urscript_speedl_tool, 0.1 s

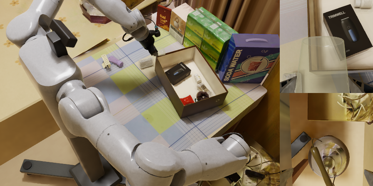R 312 1011 340, 14 98 11, 60 0 -80, 74. L 79 998 945, 44 89 14, 29 1 -96, 52. Camera 1174, 0 82 57, 100 0 0

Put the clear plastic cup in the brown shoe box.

speedl(in_tool([0.000, 0.000, 0.000, 0.00, 0.00, 0.00]), a=5) # right
rq_move(27) # right
speedl(in_tool([0.249, 0.079, 0.059, 0.30, 0.12, -0.55]), a=5) # left
rq_move(218) # left
